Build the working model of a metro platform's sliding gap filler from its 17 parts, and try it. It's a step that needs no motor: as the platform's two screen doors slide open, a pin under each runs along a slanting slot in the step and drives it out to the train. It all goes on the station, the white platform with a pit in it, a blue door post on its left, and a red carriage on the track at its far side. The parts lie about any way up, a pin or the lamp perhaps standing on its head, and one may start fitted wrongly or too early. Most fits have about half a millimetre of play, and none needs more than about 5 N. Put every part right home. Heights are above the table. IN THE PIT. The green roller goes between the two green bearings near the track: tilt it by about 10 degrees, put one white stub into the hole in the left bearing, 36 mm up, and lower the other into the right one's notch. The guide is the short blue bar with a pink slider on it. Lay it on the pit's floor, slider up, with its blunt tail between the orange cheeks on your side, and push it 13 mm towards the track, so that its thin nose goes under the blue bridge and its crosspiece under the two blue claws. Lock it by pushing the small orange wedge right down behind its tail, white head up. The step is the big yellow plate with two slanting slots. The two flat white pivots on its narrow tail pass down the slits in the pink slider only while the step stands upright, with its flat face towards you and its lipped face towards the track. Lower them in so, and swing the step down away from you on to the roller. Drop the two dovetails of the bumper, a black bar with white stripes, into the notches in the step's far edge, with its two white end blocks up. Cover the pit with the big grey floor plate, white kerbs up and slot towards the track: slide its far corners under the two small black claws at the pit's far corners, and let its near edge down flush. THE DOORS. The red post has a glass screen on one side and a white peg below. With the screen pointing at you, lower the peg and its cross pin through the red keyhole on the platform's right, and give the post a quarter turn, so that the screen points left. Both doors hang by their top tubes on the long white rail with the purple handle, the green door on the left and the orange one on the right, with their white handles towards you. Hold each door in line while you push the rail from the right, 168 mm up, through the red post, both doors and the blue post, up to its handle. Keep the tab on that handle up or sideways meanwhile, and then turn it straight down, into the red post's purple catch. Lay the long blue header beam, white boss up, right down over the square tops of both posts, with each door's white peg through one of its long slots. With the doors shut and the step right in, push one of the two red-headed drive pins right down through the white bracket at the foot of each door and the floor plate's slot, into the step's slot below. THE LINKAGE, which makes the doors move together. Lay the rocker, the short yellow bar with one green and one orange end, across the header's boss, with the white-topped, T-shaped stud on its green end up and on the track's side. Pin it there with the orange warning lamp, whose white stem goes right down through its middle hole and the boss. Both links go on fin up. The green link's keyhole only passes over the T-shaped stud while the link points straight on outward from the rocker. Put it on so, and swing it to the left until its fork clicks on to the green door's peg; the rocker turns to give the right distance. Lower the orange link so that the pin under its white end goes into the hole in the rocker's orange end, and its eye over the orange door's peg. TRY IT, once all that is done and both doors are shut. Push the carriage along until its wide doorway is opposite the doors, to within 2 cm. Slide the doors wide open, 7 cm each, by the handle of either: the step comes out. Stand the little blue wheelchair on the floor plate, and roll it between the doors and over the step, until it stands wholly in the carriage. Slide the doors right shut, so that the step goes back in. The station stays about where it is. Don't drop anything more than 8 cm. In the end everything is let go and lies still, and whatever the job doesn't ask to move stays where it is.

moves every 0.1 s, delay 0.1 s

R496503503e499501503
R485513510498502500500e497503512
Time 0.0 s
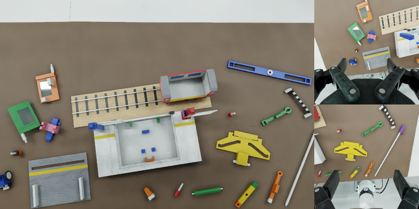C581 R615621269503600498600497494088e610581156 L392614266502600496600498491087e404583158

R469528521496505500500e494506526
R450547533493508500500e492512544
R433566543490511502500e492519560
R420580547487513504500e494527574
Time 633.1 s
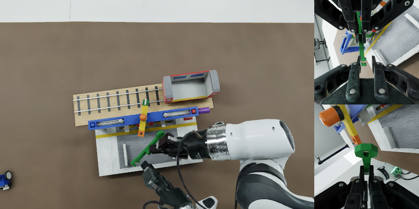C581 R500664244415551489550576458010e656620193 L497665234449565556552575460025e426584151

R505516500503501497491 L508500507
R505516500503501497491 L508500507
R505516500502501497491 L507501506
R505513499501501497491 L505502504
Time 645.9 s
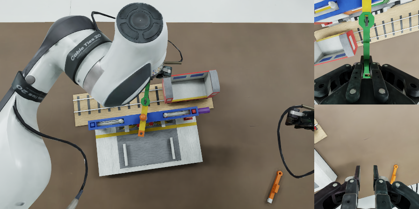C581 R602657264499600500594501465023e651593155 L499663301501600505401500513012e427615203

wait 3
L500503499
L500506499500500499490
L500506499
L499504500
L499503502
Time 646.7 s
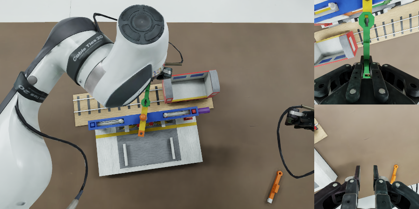C581 R602657264499600500594501466023e651593155 L499665300500600504401500513012e427615203

L499502502
L499503503
L499503503
L499503503
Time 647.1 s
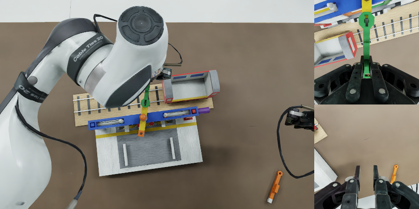C581 R602657264499600500594501466023e651593155 L498665300500600504401500513012e426614203

L499502503
L501501503
L502501502
L503501503
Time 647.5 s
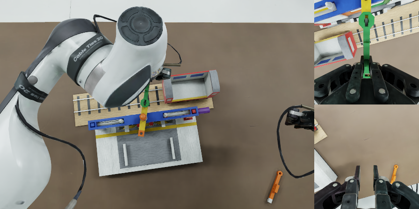C581 R602657264500600500594500465023e651593155 L498666300500600504401500513012e426614203

L503501504
L502501505
L502502506
L502503506
L502504506
L503503506
L503503505
L504503505
L504503505
L504503505
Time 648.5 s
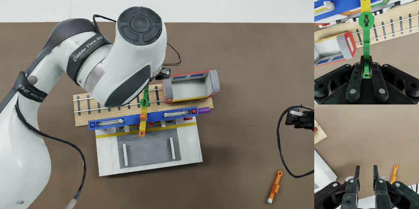C581 R602657264500600500594500465023e651593155 L498666300500600504401500512012e426614203

L503503504
L502503503
L501502503
L501502502
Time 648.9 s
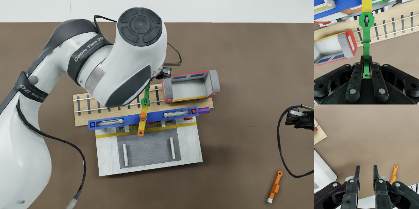C581 R602657264500600500594500465023e651593155 L499666301501600505401500513012e426614203

L500501502
hold
hold
hold
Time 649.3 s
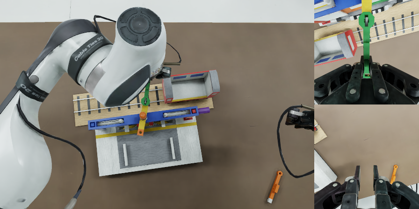C581 R602657264500600500594500465023e651593155 L498667302501600505401500512012e425615203

hold
hold
hold
hold
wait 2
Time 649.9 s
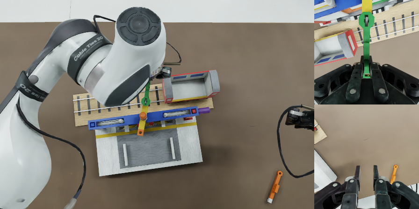C581 R602657264500600500594500465023e651593155 L499667301502600505401501513012e425615203

hold
L500501501499501500490
L500502500497501500490
L500503500496501501490
L501503500496501501490
L503503500496501501490
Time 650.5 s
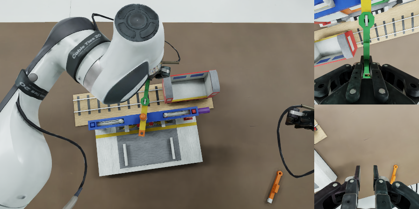C581 R602657264500600500594500465023e651593155 L498667301502600503401502513012e426616204

L503503500496502501490
L502503500496502502490
L502502501496502502490
L502502501497501502490
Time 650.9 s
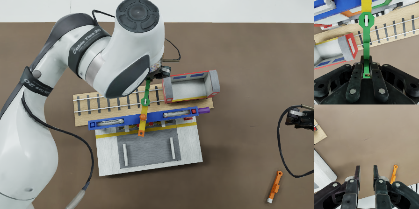C581 R602657264500600500594500465023e651593155 L498669301502600497401502513012e430622206

L503501501497501501490e528527503
L503501501
L502500501498502501490
L502499501e531529499
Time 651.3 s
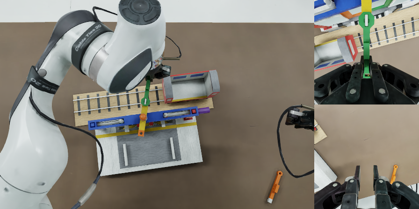C581 R602657264500600500594500465023e651593155 L499670301502600494401502513012e435627207

L503498500498502502490
L505499499
L503499499500501499490
L502496499
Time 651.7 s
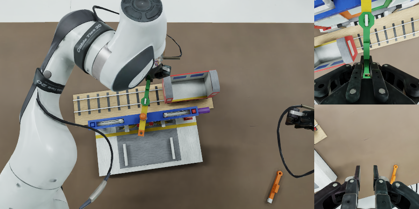C581 R602657264500600500594500465023e651593155 L499672301501600492401502514012e441633207

L502494498
L503493497
L504493497
L504495498
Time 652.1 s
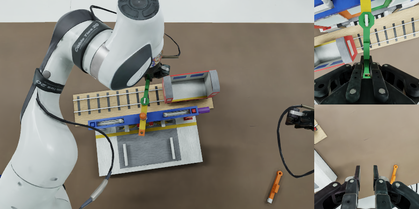C581 R602657264500600500594500465023e651593155 L498671301502600492401503514012e441634207

L503497499
hold
hold
L498501501
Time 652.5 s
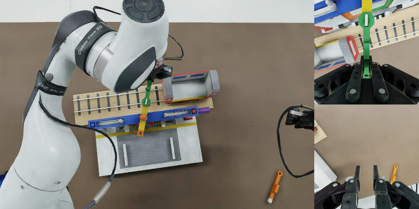C581 R602657264500600500594500465023e651593155 L500670301501600493401502515012e443634207

hold
Le496497501
Le496496501
L502500498
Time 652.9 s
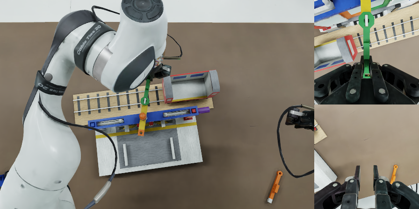C581 R602657264500600500594500465023e651593155 L499670301500600493401501516012e443635207

hold
L498499500
L500498499
L501498498
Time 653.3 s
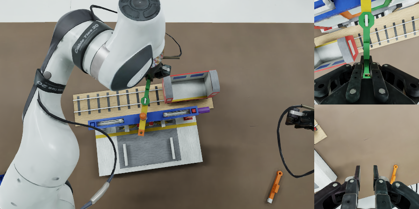C581 R602657264500600500594500465023e651593155 L499671301502600492401503515012e443635207

L501498498
L500498499
L499497501e499497499
L498496501e502499498
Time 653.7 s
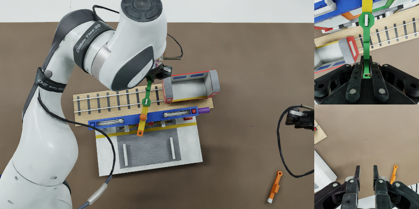C581 R602657264500600500594500465023e651593155 L499671301501600492401502515012e442634207

L500497499e505501498
L501504499497499498490
L500513500495498497490
L498519500495498498490
